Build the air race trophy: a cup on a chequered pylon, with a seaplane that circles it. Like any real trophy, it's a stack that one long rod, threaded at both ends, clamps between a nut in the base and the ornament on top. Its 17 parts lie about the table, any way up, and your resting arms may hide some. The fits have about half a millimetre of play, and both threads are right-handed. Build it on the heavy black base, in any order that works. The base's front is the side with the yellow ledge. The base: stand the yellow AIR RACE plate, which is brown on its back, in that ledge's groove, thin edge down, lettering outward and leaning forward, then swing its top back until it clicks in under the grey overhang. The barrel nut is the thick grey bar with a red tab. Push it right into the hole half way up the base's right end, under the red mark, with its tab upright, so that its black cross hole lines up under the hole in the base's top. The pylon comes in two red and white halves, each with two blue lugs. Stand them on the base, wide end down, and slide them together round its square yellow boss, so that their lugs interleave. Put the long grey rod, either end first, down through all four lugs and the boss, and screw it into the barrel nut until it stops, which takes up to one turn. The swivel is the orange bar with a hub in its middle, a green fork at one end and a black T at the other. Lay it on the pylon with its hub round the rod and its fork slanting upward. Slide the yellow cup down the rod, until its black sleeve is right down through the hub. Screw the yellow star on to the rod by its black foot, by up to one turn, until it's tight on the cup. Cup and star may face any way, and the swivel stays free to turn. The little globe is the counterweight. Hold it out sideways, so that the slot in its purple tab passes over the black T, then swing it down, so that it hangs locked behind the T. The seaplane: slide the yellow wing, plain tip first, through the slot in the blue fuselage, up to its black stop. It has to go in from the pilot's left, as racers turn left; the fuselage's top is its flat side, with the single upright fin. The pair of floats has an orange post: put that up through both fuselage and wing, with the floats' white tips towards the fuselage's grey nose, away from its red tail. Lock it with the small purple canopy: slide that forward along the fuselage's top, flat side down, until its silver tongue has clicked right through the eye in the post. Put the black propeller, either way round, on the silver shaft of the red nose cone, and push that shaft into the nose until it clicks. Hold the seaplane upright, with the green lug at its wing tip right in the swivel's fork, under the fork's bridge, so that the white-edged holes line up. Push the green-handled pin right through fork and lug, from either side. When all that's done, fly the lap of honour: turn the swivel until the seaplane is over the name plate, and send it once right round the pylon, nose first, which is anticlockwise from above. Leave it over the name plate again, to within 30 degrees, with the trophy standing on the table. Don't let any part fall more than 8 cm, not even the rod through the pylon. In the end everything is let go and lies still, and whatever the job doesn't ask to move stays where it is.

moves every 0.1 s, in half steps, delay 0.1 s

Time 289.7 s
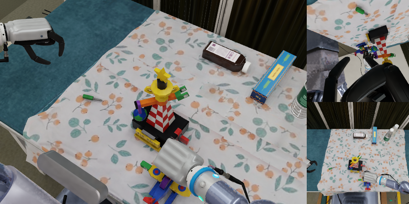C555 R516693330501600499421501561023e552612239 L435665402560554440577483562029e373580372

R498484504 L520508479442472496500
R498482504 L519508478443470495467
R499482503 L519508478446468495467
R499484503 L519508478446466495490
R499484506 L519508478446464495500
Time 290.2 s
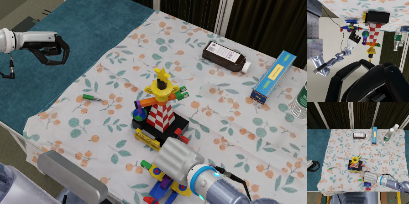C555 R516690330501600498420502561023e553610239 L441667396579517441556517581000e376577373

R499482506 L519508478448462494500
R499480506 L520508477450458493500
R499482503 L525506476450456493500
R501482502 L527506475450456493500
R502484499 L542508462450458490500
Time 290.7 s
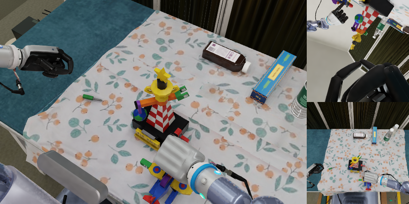C555 R516687330501600498420502560023e554607238 L447669390596491473528552581000e379576374

R502484496 L557508452449458488500
R502488489 L569510442447458490500
R502488484 L570512443448458491500
R502492482 L570512443450456490500
R502492482 L569512444451454492500
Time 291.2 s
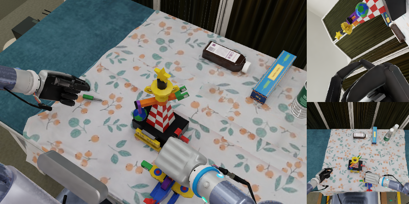C555 R516685326501600499421502561023e554605235 L463672377596480517508582556000e390581377

R504494481 L569512442452452493500
R504494481 L569512442453452495500
R504496481 L569512442456452498500
R502496482 L568512443457452500500
R502494482 L568510440458452502500
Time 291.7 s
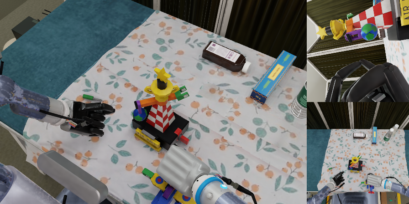C555 R517685321501600498421502561023e552604229 L481675363578493563495598518000e411591378

R504494481 L568512443459450503500
R504494481 L566486466460452491500
R503496479 L563462487462456480500
R501494480 L550468524476472482500
R504496481 L539488544488488489500
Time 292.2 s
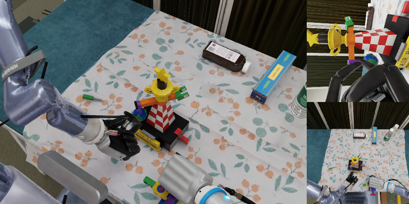C555 R518685315501600498421501561023e551603225 L497671356551512585504599484000e425596375

R502494492 L515498540497494495500
R501496497 L506498516
R499496503
R499496503
R499494503 L498500504
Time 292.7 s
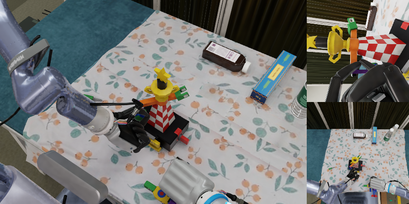C555 R518685314501600499421501561023e550603223 L500671361549513586506598482000e422595376

R499494503 L498500504
R501496502
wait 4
L496500505501498502500
L494500509
L491500511
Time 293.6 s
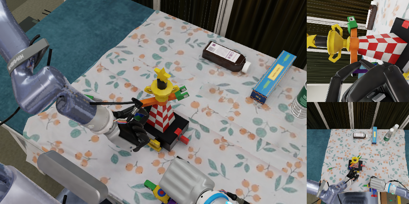C555 R518684314500600499421501561023e550603223 L499670362548512587506598483000e421595376

L491500511
L492500510
L493500512501504502500
L492502510504508502500
L492502513506510501500
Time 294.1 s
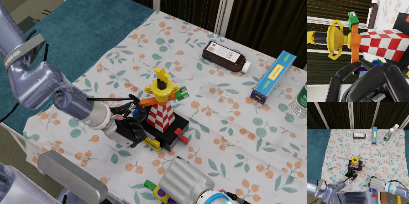C555 R518684314500600499421501561023e550603223 L497670365551511585505599484000e418593377

L492500513506512501500
L493500514506510501500
L495502518511518502500
L496502522517526503500
L495500532519532504500
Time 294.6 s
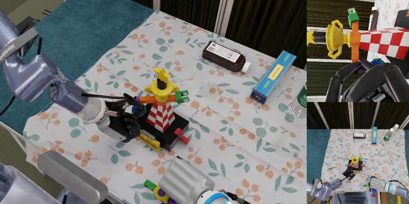C555 R518684314500600499421501561023e550603223 L496671368564505576501600493000e414588378

L499500534522538504500
L503500537524538503500
L507500536524538503500
L512498533521532506500
L517496532518526505500
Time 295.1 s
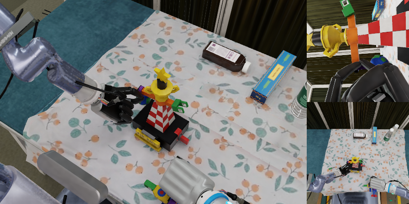C555 R518684314500600499421501561023e550603223 L497671376587495550497599514000e412580378

L522496526521524506500
L525498527524520508500
L529498519526520507500
L532500515526520507500
L533500509529524504500
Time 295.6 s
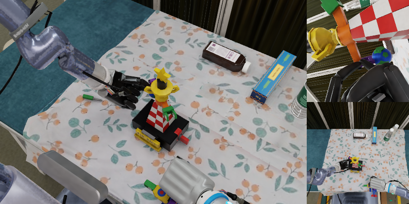C555 R518684314500600499421501561023e550603223 L503670381595492530497594535000e419575376

L534500508532528501500
L528500503535534498500
L524500501537536497500
L522500500535538498500
L521500498535538498500
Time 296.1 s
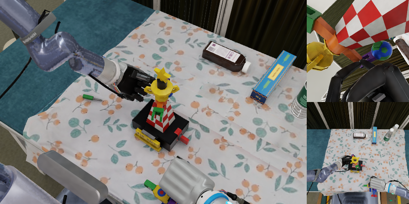C555 R518684314500600499421501561023e550603223 L510670382599487497512579561000e422578375

L518500498534538501500
L516500494534540504500
L517498493531536503500
L519498489528532503500
L513500491516518502500
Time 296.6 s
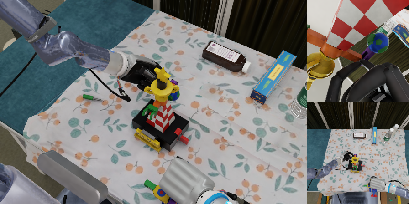C555 R518684314500600499421501561023e550603223 L513670381593496462532559574000e422580376

L506500494506506501500
L501502497
hold
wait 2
L486500507
L467502515499500498500
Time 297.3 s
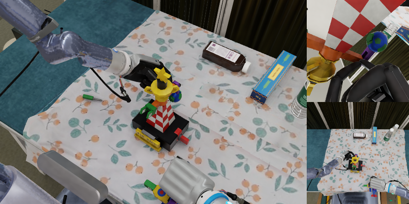C555 R518684314500600499421501561023e550603223 L513670381591497460534558574000e421580376

L446502527
L435502529
L460500519
L460512512508500504500
L449522510517504508500
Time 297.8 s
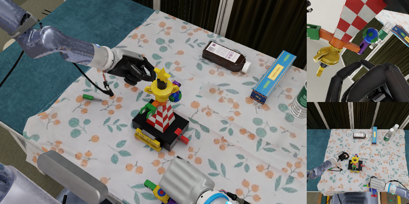C555 R518684314500600499421501561023e550603223 L502671385591498459535557575000e410582379

L431532519523502509500
L458518516515500504500
L459518511513498506500
L448524516517500508500
L431534519521500510500
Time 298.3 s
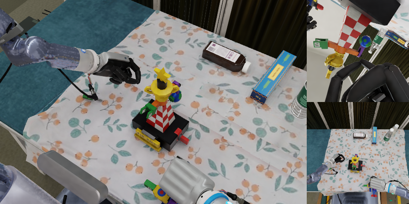C555 R518684314500600499421501561023e550603223 L488678389590511459532547582000e405584379

L457518514513500506500
L461518509512500507535
L447526511518502509535
L432534517521500513524
L458520509512500507506
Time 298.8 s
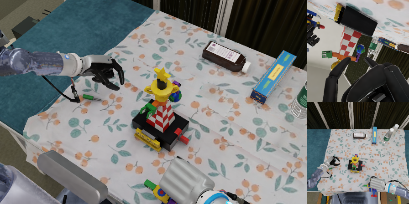C555 R518684314500600499421501561023e550603223 L475685393589525461529536589027e400587379

L461518509512500507500
L448526513518500509500
L432534514521498513500
L460520508512498507500
L461520509510500508500
